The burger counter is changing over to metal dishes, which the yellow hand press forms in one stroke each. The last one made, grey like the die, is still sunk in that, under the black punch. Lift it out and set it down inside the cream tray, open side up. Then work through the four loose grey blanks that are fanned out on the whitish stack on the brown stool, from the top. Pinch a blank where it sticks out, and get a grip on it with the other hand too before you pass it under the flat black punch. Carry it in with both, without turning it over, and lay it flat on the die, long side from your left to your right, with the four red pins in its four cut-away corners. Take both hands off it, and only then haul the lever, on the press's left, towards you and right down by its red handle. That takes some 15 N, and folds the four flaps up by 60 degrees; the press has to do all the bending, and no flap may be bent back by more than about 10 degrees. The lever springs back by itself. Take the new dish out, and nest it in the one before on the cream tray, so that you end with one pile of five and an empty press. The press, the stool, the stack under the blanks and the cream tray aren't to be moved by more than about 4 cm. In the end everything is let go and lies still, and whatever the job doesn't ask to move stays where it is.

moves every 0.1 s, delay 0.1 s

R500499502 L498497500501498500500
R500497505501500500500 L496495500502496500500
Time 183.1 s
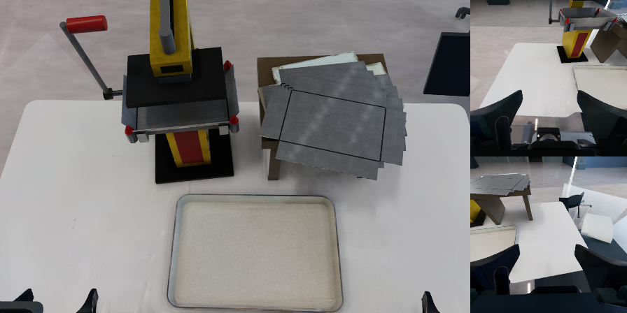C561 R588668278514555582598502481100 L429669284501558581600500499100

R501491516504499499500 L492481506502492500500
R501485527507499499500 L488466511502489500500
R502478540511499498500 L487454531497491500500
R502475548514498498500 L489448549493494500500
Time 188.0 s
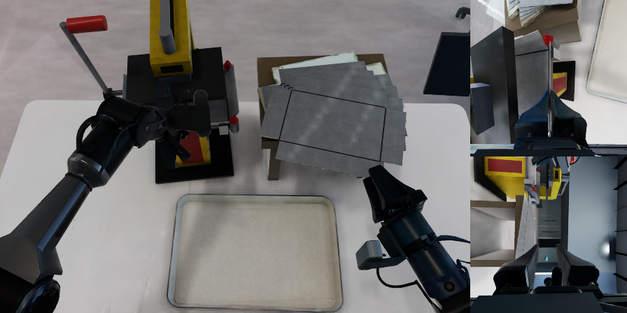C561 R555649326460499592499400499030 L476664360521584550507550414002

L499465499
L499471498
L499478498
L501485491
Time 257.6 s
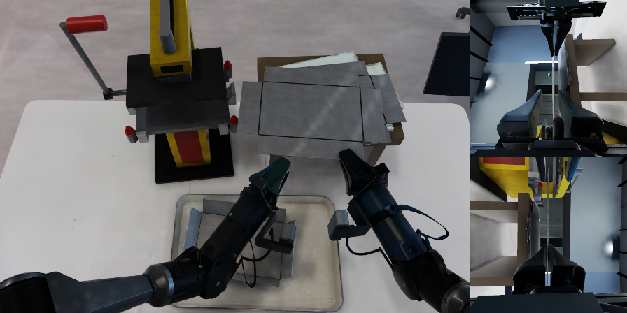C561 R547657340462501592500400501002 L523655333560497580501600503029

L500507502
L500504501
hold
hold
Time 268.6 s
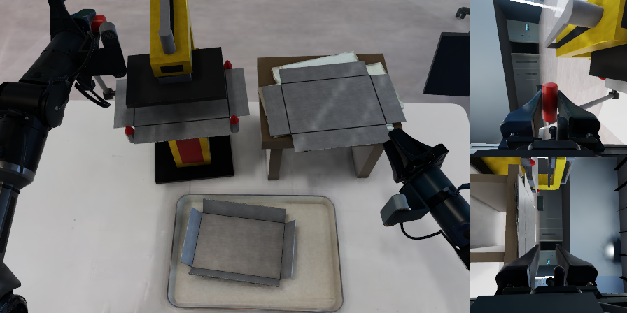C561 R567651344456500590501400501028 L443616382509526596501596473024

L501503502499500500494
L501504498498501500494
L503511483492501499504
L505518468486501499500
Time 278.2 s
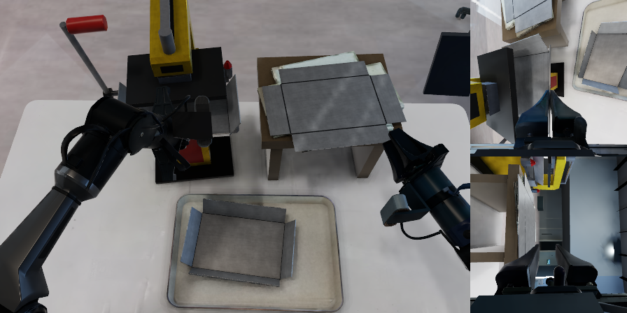C561 R567651344456501590501400501028 L478656347521586545506545411002

L506490444504499498498
L506491444504499498498
L506492447504499499498
L505492450504499499498
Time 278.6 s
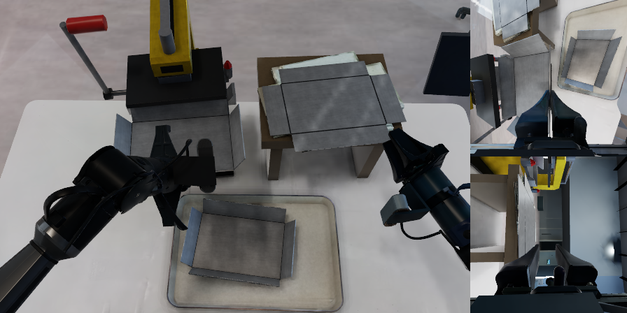C561 R567651344456501590501400501028 L480656327522586546506546411002

L506498459504501499498
L506502467504502498498
L512513472504506498498
L519522474504509497498
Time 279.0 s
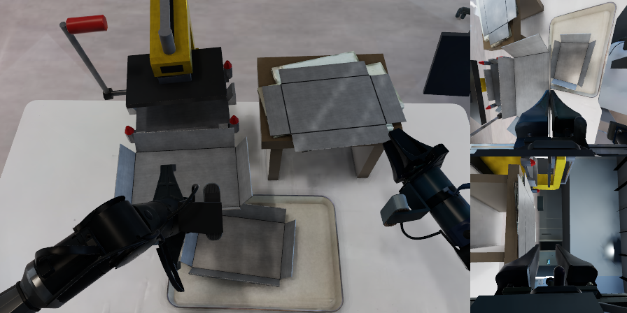C561 R567651344456501590501400501028 L482658313522587545504545411002

L526531476504511496498
L531536478504512496498
L533539482503511496498
L534541486502510497498
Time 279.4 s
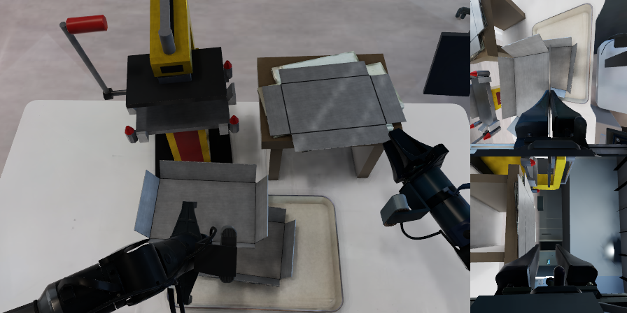C561 R567651344456501590501400501028 L489672302527587540492544410002

L530538492501507497498
L527534496501505497498
L521530499501503497498
L516529501502502497498
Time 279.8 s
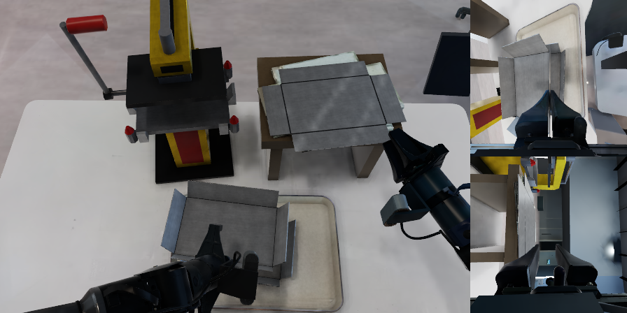C561 R567651344456501590501400501028 L496685298529588536486542410002

L510524502502502497498
L507519502503502497498
L506509502503502497498
L505501503503501497498
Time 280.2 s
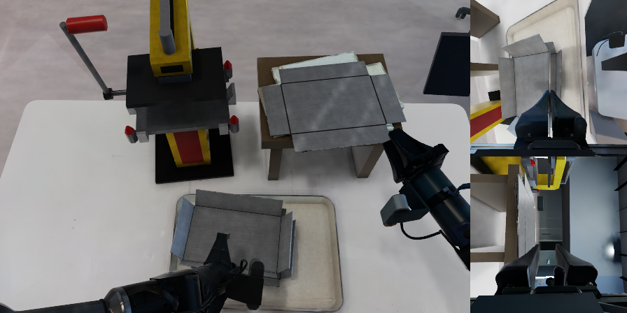C561 R567651344456501590501400501028 L499696297530589536486541410002

L505496502503502498498
L505495502502502498498
L504496501502502498498
L504495502502502498498
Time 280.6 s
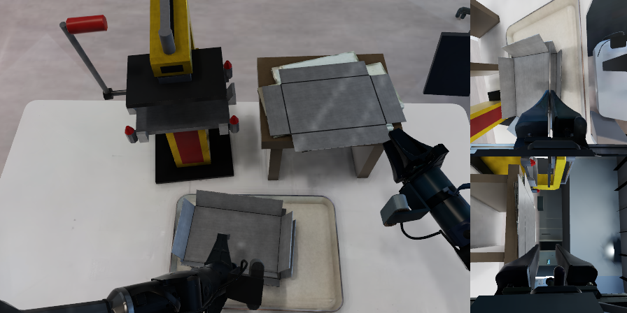C561 R567651344456501590501400501028 L499697298530588536486542410002

L504496501
L503496501
L502497501
L501497500
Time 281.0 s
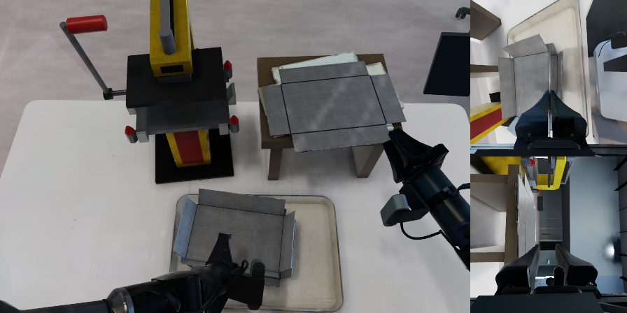C561 R567651344456501590501400501028 L500696298531588537485543411002

L501498500
L501498500
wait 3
R499504500500499499500 L501501501
R499508501 L501504501
R497520503499495498500 L502511501500499499498
R496529505498492497500 L502519501499498500498
R495533505498491497500 L501526500498497501498
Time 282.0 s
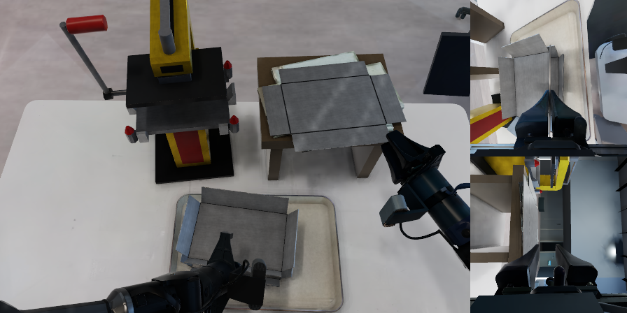C561 R567656345454502589500400503028 L501696299534586538486544411002

R494532504499490497500 L500530499497497501498
R495521506501492498500 L500526499497497501498
R495512508502494499500 L499521499498498501498
R496503514503497500500 L498515499498499502514
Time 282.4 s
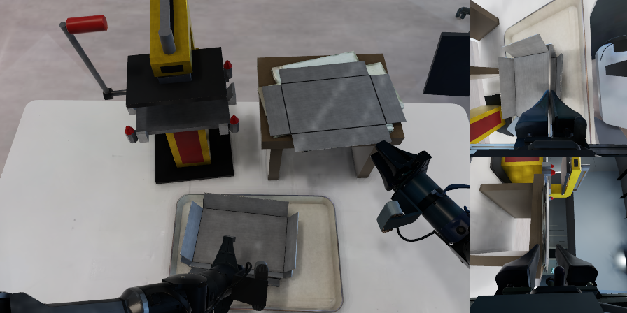C561 R566667347446507584499400507028 L502703299534586537488543411002

R496500518503498500500 L496510499498499502511
R497498517504499500500 L495509499498499503507
R497496515504500501500 L494510499498498503500
R498495509503500501500 L492505498498497503500
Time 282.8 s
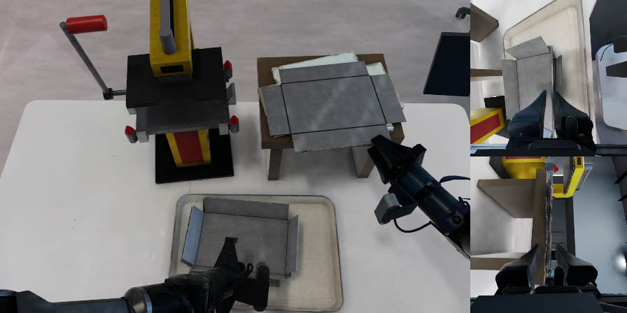C561 R566669352445506583498400506028 L503703299535586537487544411013

R498494505 L491500496498497503500
R498494502502500500472 L488489493498498502500
R498495502502500500472 L485477490
R498495502502500500486 L489476496499499498517
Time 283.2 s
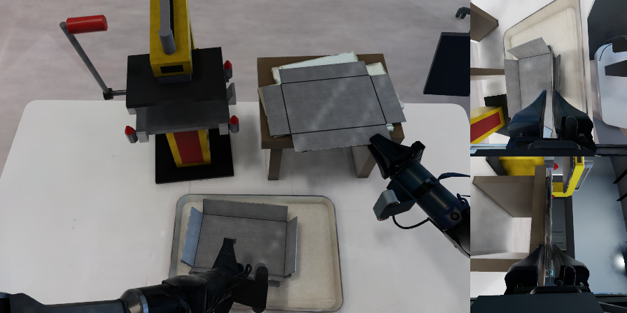C561 R565668353445504583499400504008 L502701297535586537487543411013

R498501501 L495479502499500494517
R499493500501500500500 L502481512501503489509
R499486499 L508480519504505484500
R499481494502501501499 L511477523508506482500
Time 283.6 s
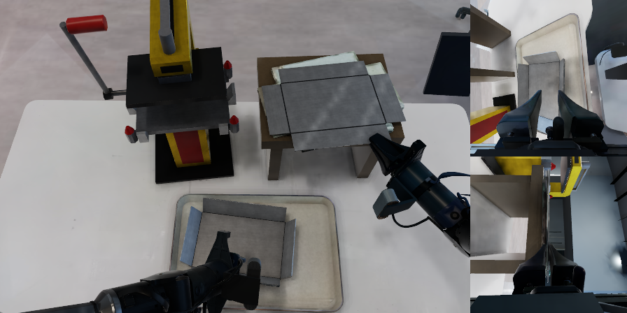C561 R565667353445503583500400504002 L503692299544582537488546412029

R499476489503502501499 L512478523511507482500
R496479479503504502499 L511477524515506484500
R492480472504506502499 L511477525518505485500
R483479469505508503499 L511478524518504488500
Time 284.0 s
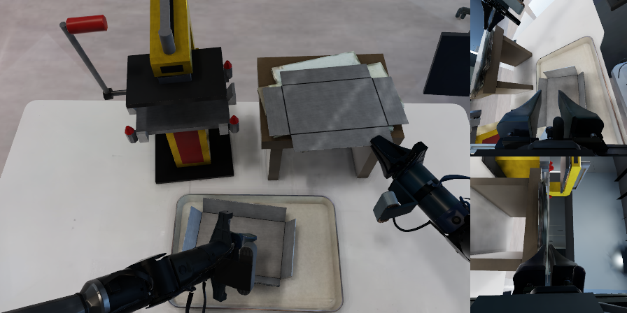C561 R564664349448505585499400506002 L508683307564565542491561421029

R487480480506506502499 L506486518514501493500
R484478481506506502499 L506489519515499494500
R477476485506507502499 L507489523518497496500
R468475485506509503499 L509486527523497496500
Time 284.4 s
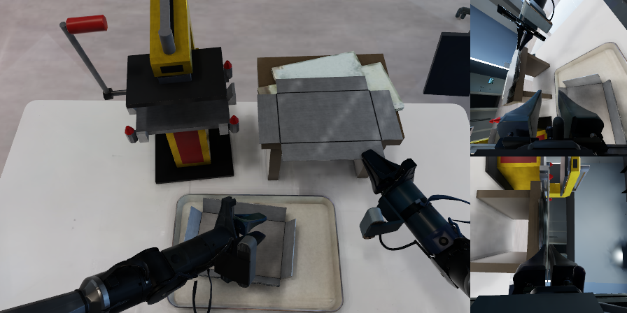C561 R558664342454507588498400507002 L513674314573546551496577436029

R471475490507508503499 L510483529526495498500
R479475495507508504499 L511480529527493499500
R491476499508505504499 L512478529528490501500
R497476500508503504499 L512477530529488502500
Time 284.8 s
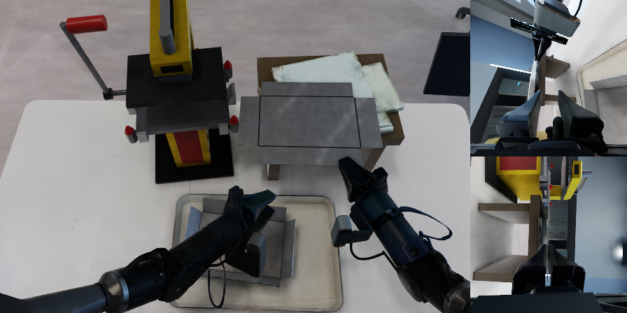C561 R548663339459508591498400508002 L517667321573527562501591459029

R499476500508501503499 L511480528527486504500
R499476500508500503499 L509482526524485505500
R499476500508500503499 L506490519517487504500
R500476500508500503499 L503496514511490503500
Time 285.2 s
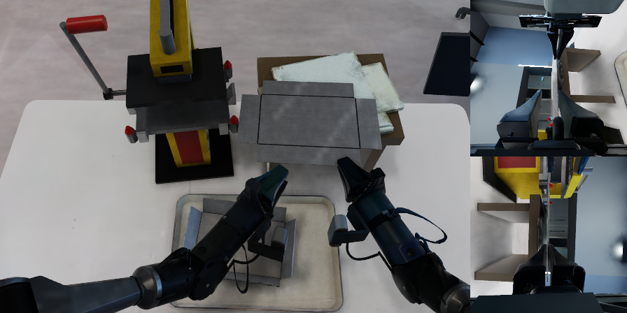C561 R548663339462508592498400508002 L522657331564502577502600495029

R500478501508500503499 L500503508504494502500
R499481501507500503499 L500506505500497502500
R500486501505500502499 L499508503498498501500
R500493500 L500509502497499501500
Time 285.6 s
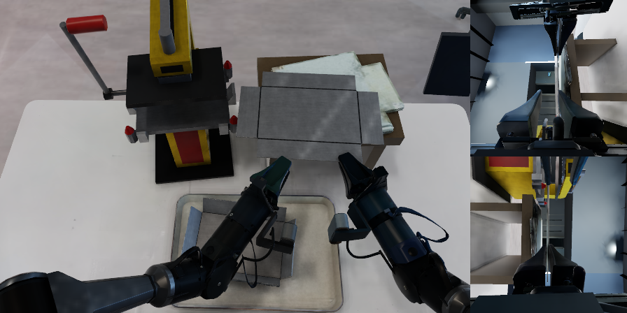C561 R547658339461502592500400502002 L523654333559496580501600504029

R501498500 L500510502497499501500
L500510502497499501500
L500509501
L500506501
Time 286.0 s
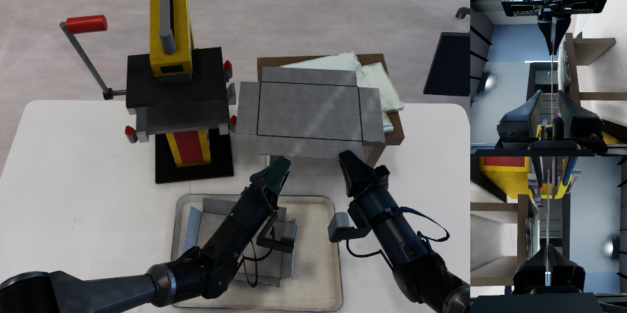C561 R547657339461500592500400501002 L523655333559497581501600503029

L501503500
L501502499
hold
hold
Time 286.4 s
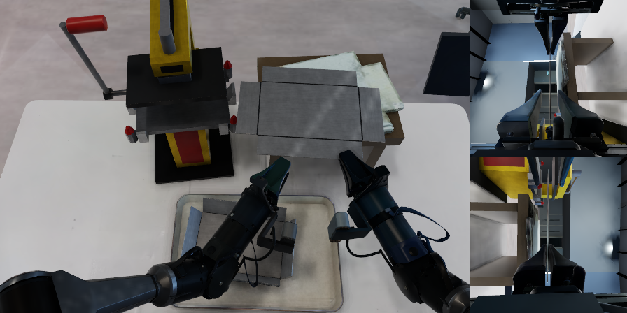C561 R547657339462500592500400501002 L523656333558499581500600502029

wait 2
L500500503
L500500506
L500499515500499500500
L500499521
L500498523501498499500
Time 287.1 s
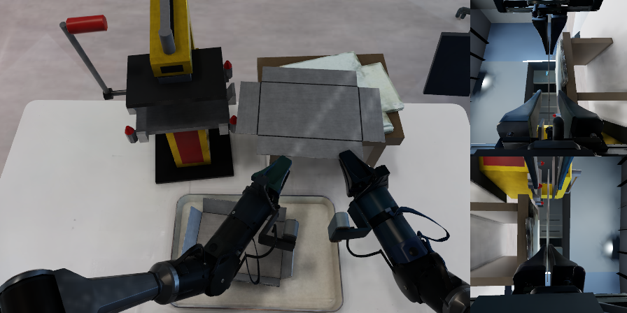C561 R547657339462500592501400501002 L523657336558500581500600501029

L501498521
L501498515
L500498509
L500498504500501500470
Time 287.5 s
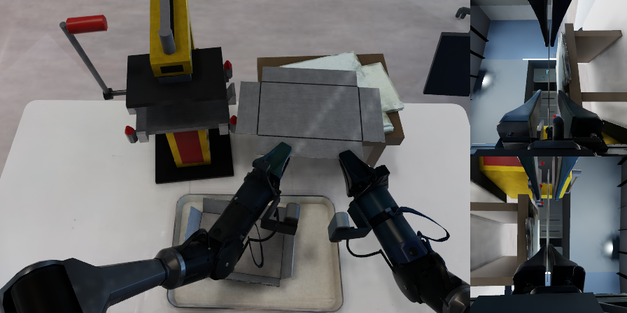C561 R547657339462500592500400501002 L524657342556499583500600501029

L500498502500501500470
L499498502500500500485
L499499501
R498500500 L497499501
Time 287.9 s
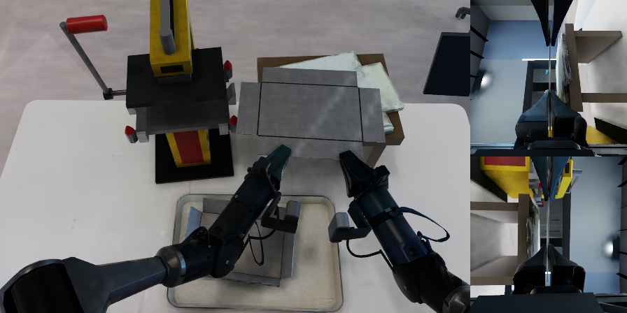C561 R547657339462501592500400501002 L524657342557500582501600500002

R497500500 L496499501
R487499499500499501499 L486499500
R478499499 L477499498501498500499
R463499498500496501499 L461499496501496500499
R452498498500495501499 L450499495501495500499
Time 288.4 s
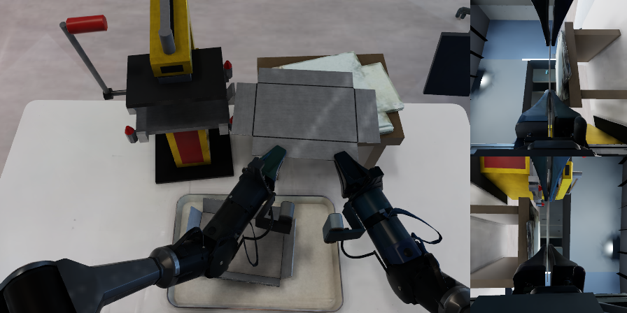C561 R544657339462501592500400501002 L520657342556500583501600499002

R441496497501494501499 L440498494502494501499
R435495497501494501499 L434497493502494501499
R432495496501494501499 L430497492503494501499
R431495496501494501499 L429498492503494501499
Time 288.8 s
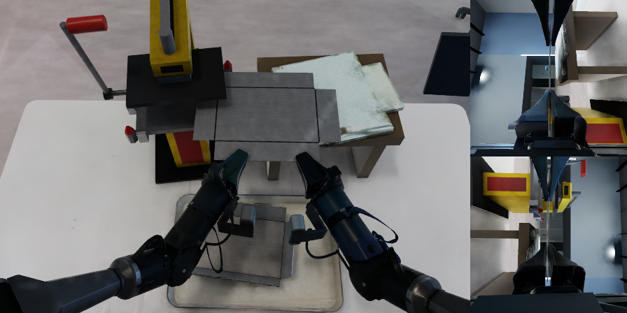C561 R525657338456501590500400502002 L502657340552501586500600499002

R432495495501494501499 L430498492502494501499
R433495496501494501499 L431498492502494501499
R439496500500494501499 L438499497502494501499
R445498505500495501499 L444501502501495501499
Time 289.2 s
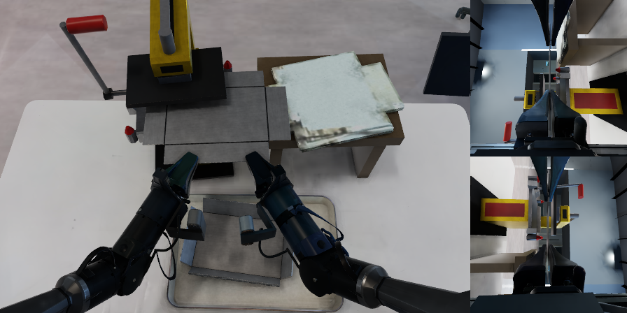C561 R503656338451500587500400500002 L480656339547499589501600501002

R458499514500496501499 L457502512501496501499
R466501520499496501499 L466503519500497501499
R478501528499497501499 L477504527
R485501534 L486503535
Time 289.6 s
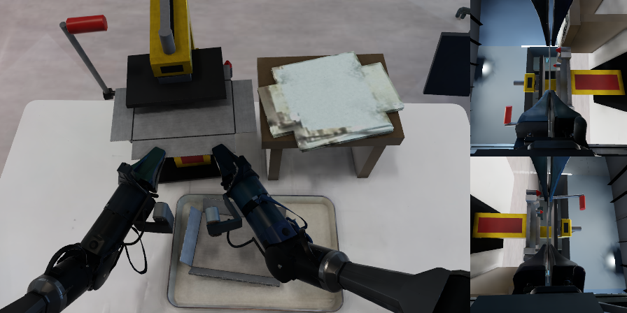C561 R490656344448500585500400500002 L467656343543499590501600501002

R491500532 L491502534
R493499528 L493501530
R494498519 L494500521
R495498513 L495500514
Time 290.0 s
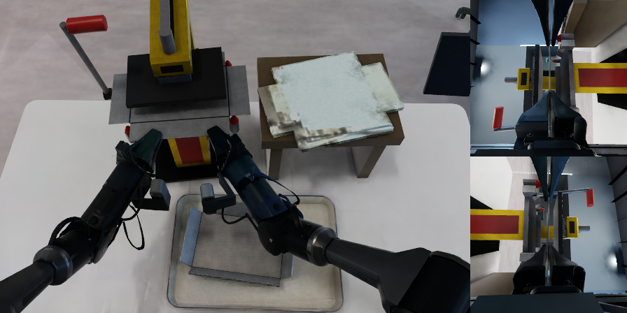C561 R488658353448500585500400501002 L465657353543500590500600500002

R496498506 L496500508
R496497503 L497499504
R497497501 L497499503
R497497500 L497499502
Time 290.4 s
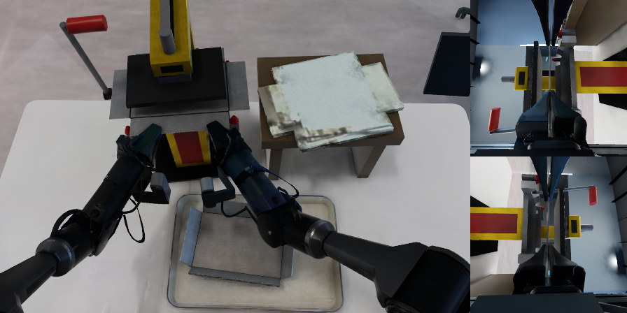C561 R488658356447500585500400501002 L465658356543500590500600500002

R497497500 L497499502
R497497500 L497499502
R497497500 L497499501
R498498499 L498499501
R498498499
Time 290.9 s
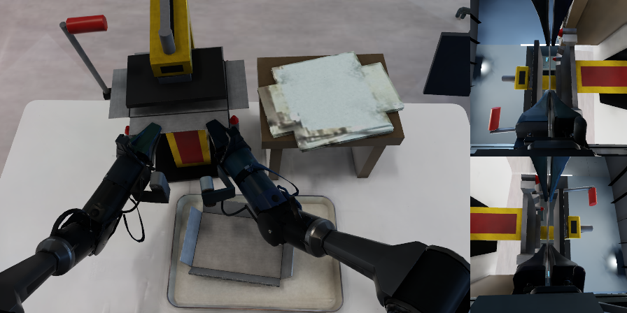C561 R488658357447500585500400500002 L464658356543499590501600500002

hold
hold
R500501500 L498502501
R499502501 L498503501
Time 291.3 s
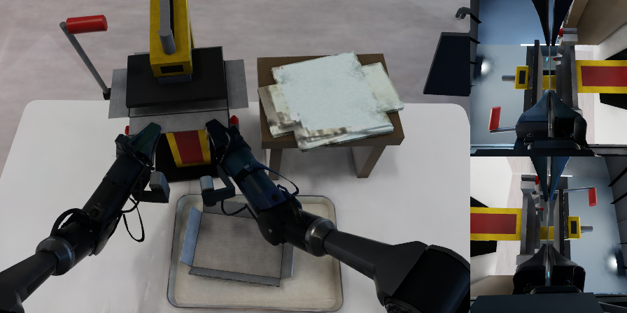C561 R488658357446500584500400500002 L464658356543499590501600501002

R498504501 L497505501
R498505501 L497506501
R499507500 L498509500
R499509499 L498510500
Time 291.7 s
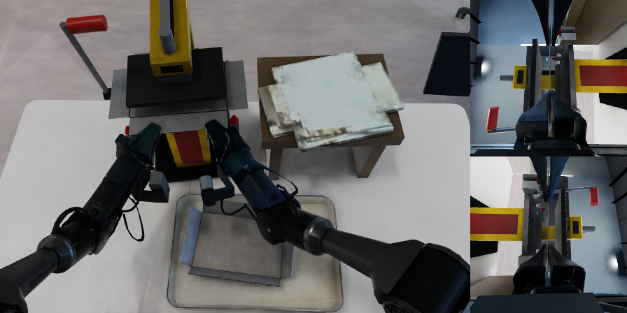C561 R487659357446501584500400501002 L464659357543499590501600501002

R499512499 L498513499501499501499
R499515498 L499516498
R500513498 L499514498
R500512498 L499513498
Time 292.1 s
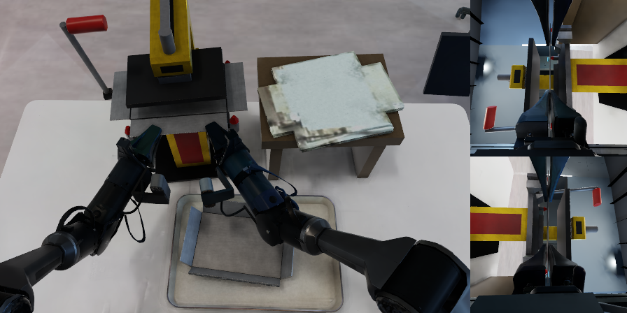C561 R487661358446500584500400500002 L464661357543497590501600502002

R500510498498500501527 L499511498498499501527
R500509498498500501527 L499510497497499501527
R500509498499500498518 L500509497497499500517
R500512498500500495500 L501508496497500498500
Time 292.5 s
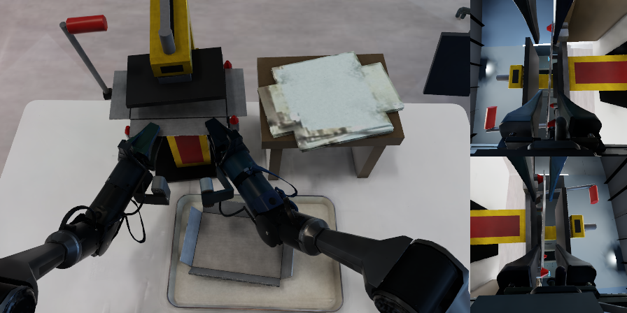C561 R487661358447497585506400500027 L463663358542496591499600505026

R500513493500500494500 L502507491497500498500
R501513488500500494500 L504506486497501498500
R505512477499500494500 L504499477
R510509469499500495500 L505492468500500499500
